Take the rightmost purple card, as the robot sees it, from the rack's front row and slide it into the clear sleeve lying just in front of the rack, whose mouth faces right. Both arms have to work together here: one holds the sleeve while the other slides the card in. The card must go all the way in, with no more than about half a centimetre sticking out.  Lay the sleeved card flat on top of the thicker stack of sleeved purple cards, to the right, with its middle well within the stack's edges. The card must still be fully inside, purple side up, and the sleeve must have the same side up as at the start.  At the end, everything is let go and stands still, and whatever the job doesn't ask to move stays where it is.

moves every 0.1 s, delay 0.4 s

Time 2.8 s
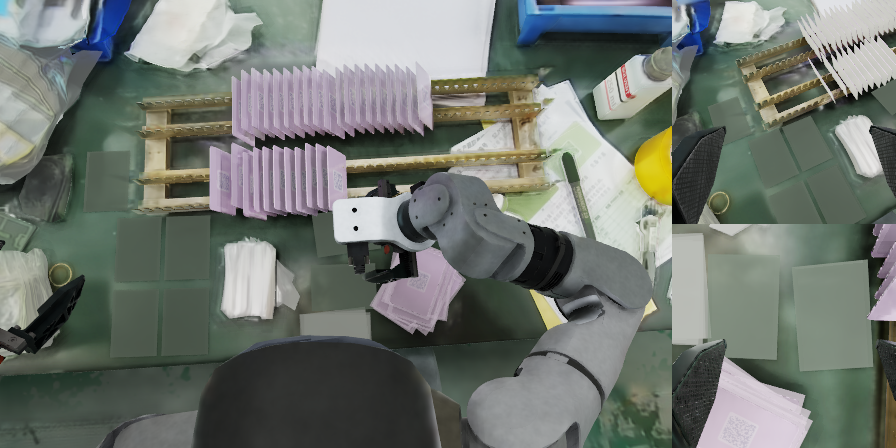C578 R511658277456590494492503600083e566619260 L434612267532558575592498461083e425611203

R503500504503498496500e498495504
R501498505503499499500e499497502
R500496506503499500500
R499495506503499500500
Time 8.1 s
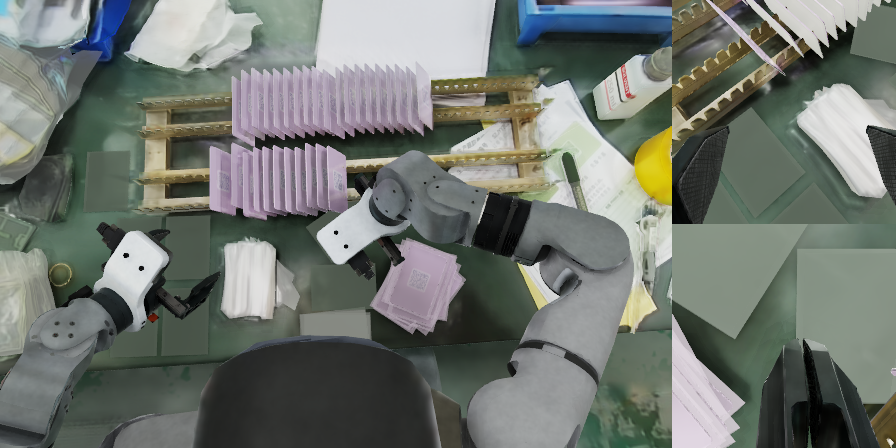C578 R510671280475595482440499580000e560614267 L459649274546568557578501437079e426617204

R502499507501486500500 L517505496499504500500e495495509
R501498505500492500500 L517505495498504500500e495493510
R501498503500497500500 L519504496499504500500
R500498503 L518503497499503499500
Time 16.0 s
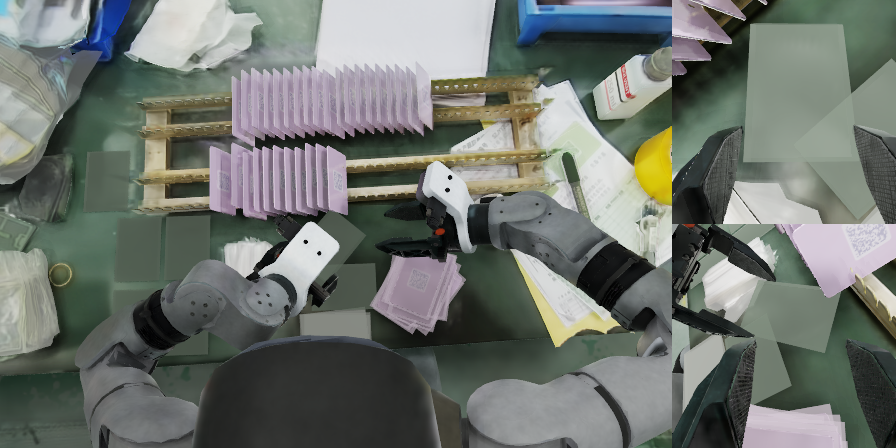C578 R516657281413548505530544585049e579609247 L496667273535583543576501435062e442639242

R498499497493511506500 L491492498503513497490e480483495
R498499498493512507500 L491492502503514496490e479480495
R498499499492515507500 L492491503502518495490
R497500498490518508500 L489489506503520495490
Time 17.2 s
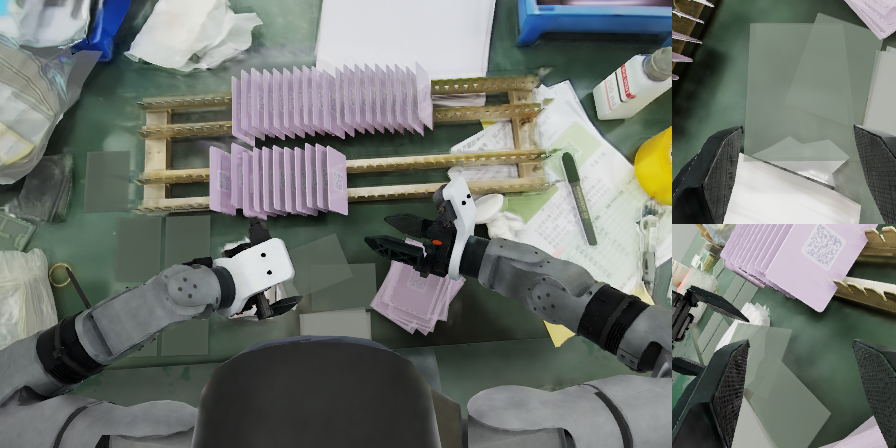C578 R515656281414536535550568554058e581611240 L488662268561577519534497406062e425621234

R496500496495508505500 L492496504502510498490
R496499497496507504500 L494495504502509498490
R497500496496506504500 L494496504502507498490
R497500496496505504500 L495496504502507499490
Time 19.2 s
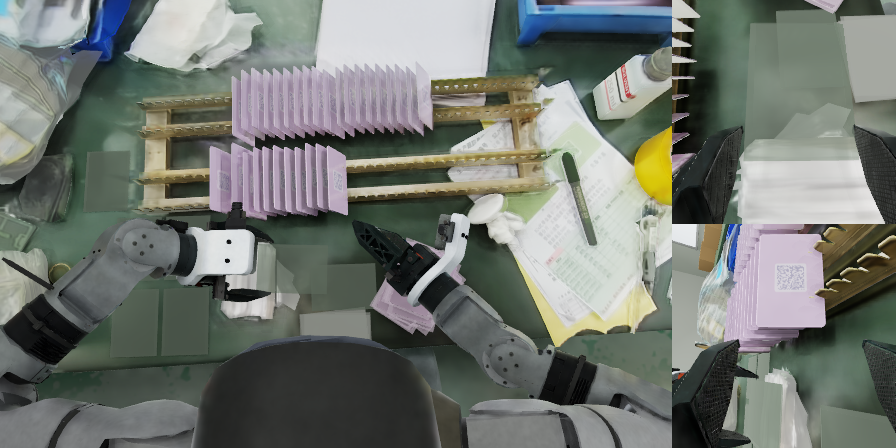C578 R511655282435532569546589503068e578625228 L482658269571571496496498400062e423615234

R497501494
R498500496
R499500498
hold
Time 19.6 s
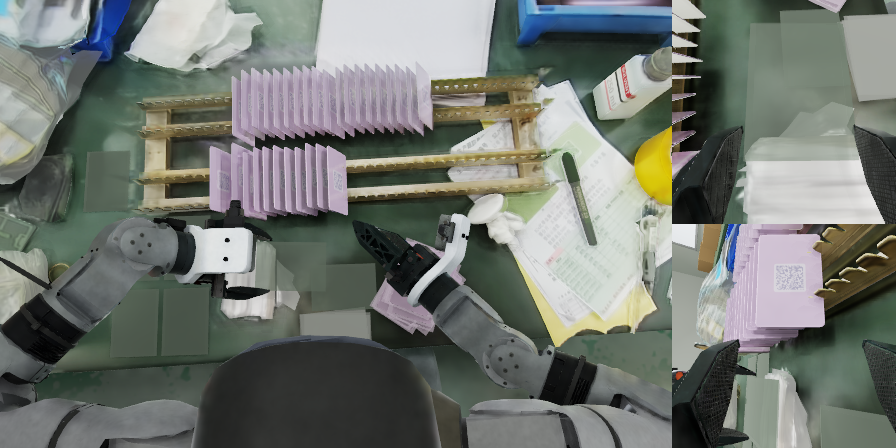C578 R511655282435532569546589502068e578625228 L482658270571571497497499400062e423615234

hold
hold
R496501504
R492502508
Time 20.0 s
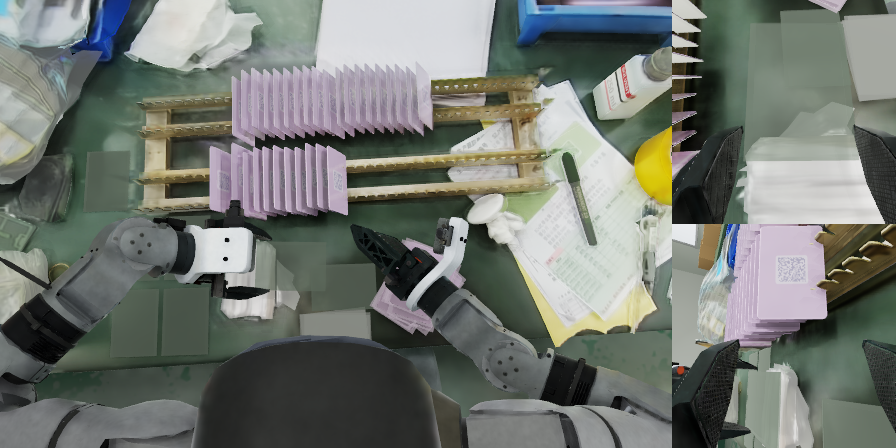C578 R510655281435532568546589502068e578625227 L482658270571571497497499400062e423615234

R489503512
R489505512
R493504509
R493505509500501500500e491512502
R492505511e489514502
R489503514
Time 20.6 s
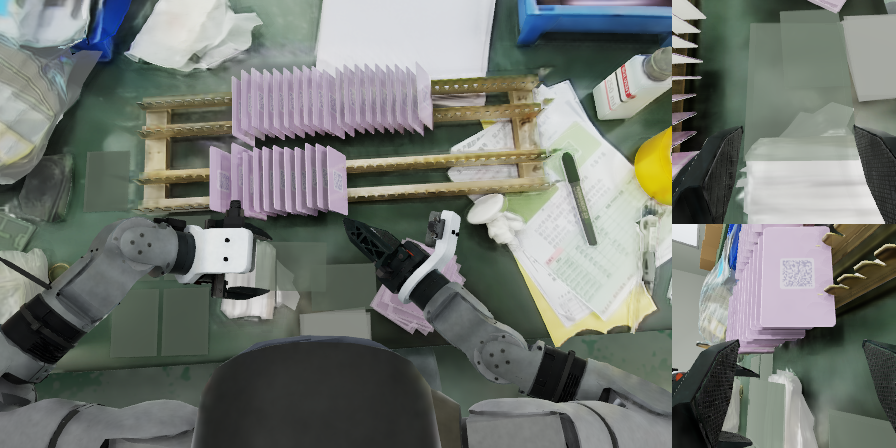C578 R508655283434532568546589503068e576628229 L482658270571571497496499400062e423615234

R493503511
R493503511
R493504511
R494502508
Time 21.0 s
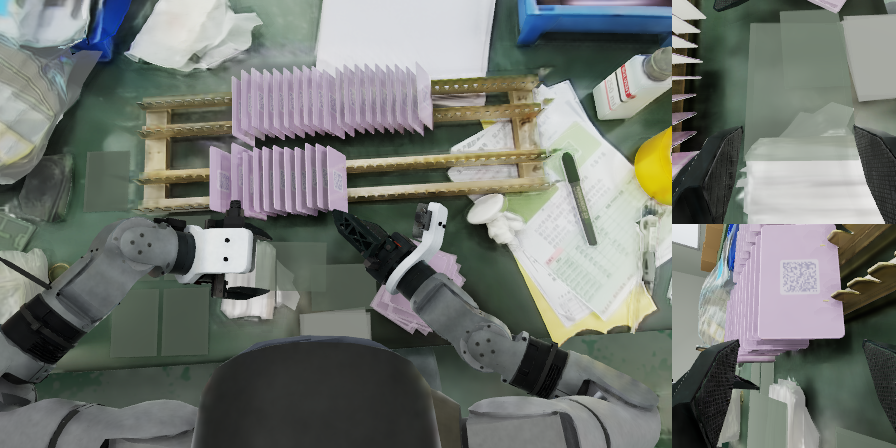C578 R504657286434531569545589502068e573632231 L482658270571571497496499400062e423615234

R497502504e495505499
R498500502500500500488e496504497
R499499503501500500488
R500499503501500500481
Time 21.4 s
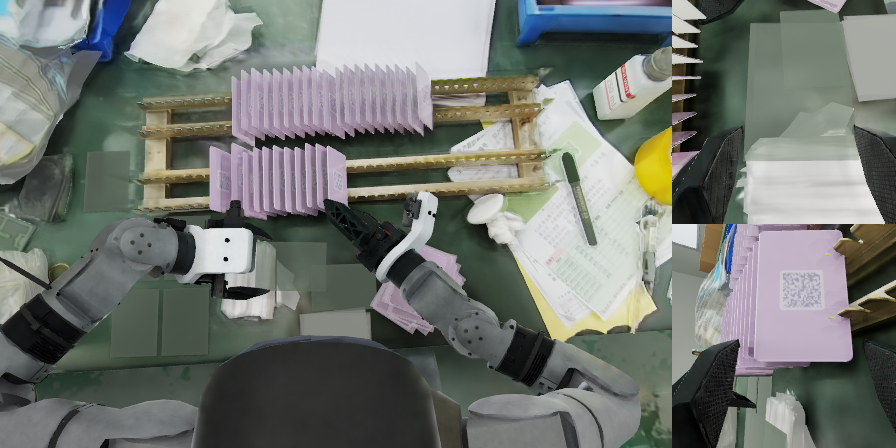C578 R502658290435531569545589502068e570635233 L482658270571571497496499400062e423615234

R500499502500500500487
R500492502500500500491
R500486502500500500491
R500481501501500501491e500501496
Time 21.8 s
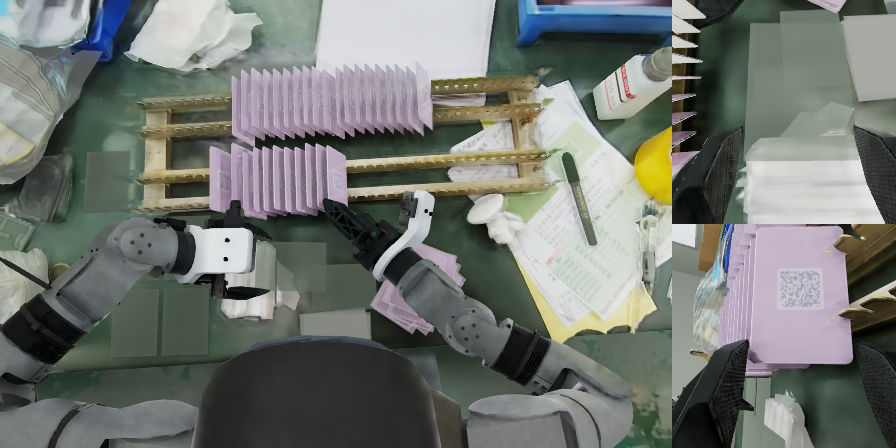C578 R501659290435532569546589502056e569636232 L482658270571571497496499400062e423615234

R499481501e499502495
R505484500503499501490
R511493497
R515495496501499500490
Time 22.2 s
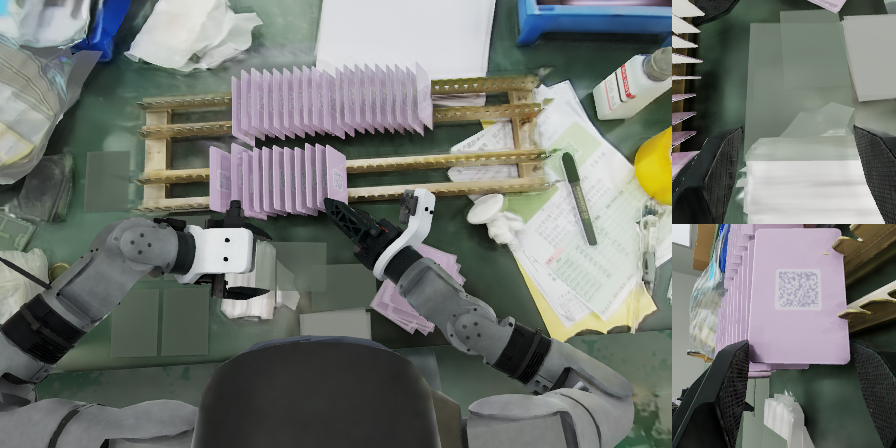C578 R501658290435534568547588500054e569635233 L482658270571571497496499400062e423615234

R514494496501498501490
R515494496
R509495497e504496490
R509495497503497499490e504495490
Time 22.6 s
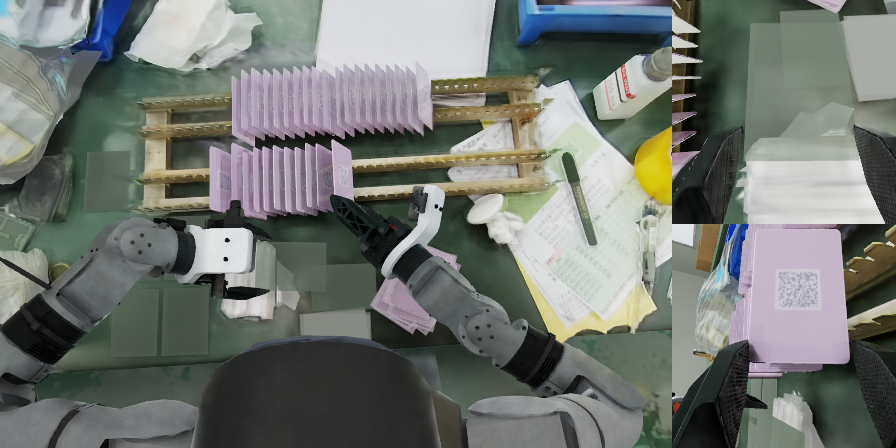C578 R504654290435533569547588503054e571634231 L482658270571571497496499400062e423615234

R510495496505494497490
R515497495506491494490
R515498494506491495490
R515499493506491495490
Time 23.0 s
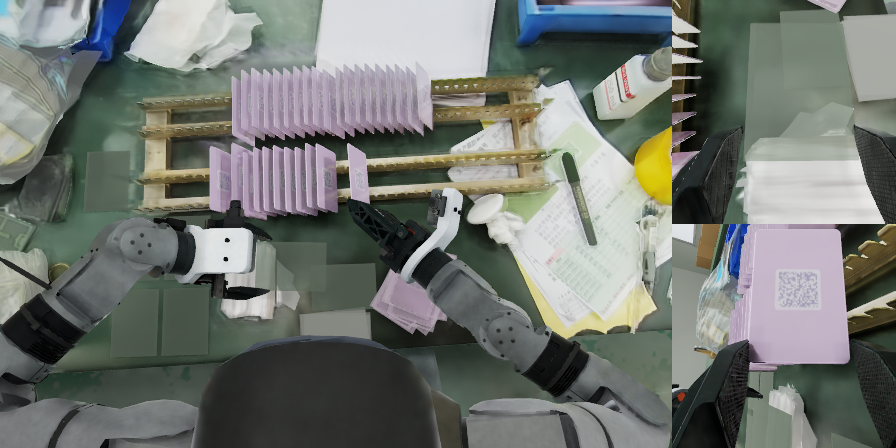C578 R509653289434532568547588503054e575629228 L482658270571571497496499400062e423615234

R515499493506490494490
R515498493507490493490
R514499492508488491490e506486495
R513500491510486490490e504488495
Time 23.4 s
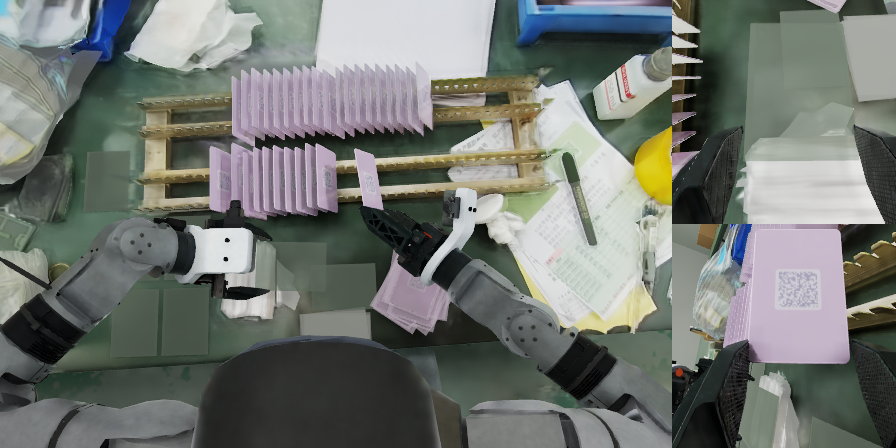C578 R513652287429532563552584515054e578624227 L482658270571571497496499400062e423615234

R512500491511484489490
R511501491511484488490
R509502490510484488490
R507503490510484489490
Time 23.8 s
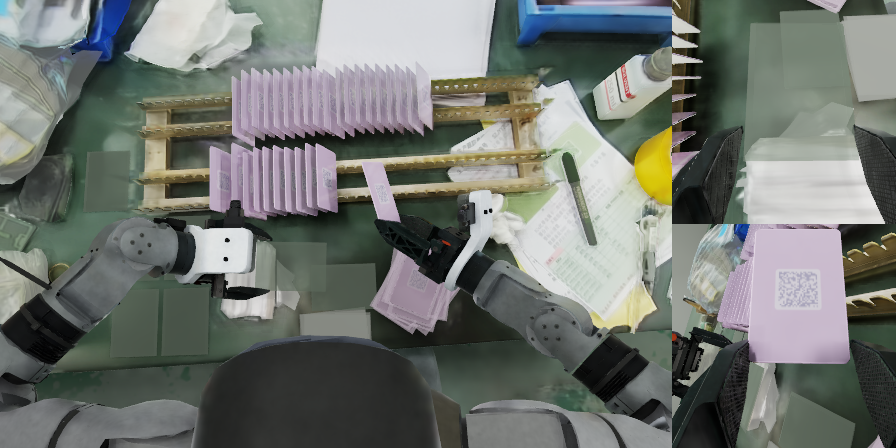C578 R518652283424534556556578529054e581618226 L482658270571571497496499400062e423615234

R506504490510484489490
R505503491511484489490
R504503491511484488490
R504503491511484488490
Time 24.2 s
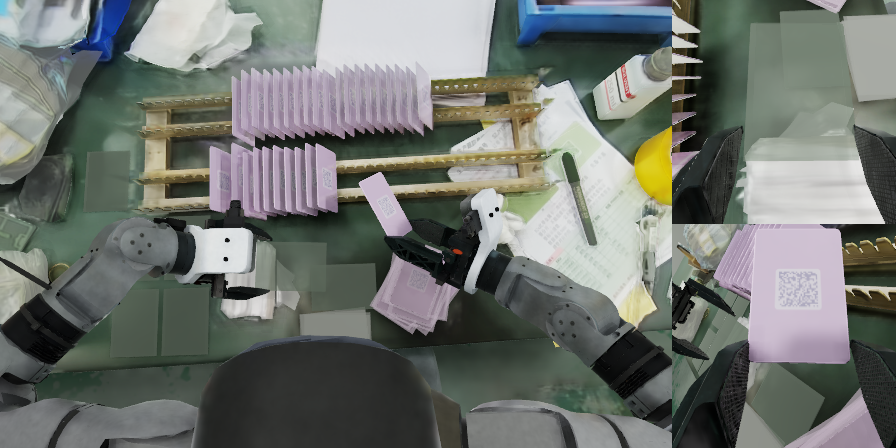C578 R521652280419538544557565550054e582613227 L482658270571571497496499400062e423615234

R503503491511484488490
R502502490511483489490
R501502491511483489490
R501502491511484489490
